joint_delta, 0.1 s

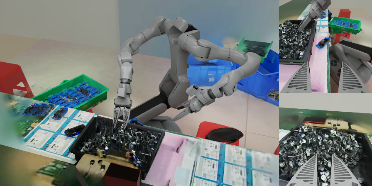R joints -17 8 -69 -72 71 -55 -16, 533 381 133, 35 67 -66, 88 -47 0, 43. L joints 165 23 -85 -136 -41 25 -71, 205 421 163, 56 -43 -71, -61 -79 -1, 100. Camera 837 1549 1178, -28 -78 -56, -94 34 0

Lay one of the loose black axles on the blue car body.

R515544472588468542555501 L500500500500500500500501
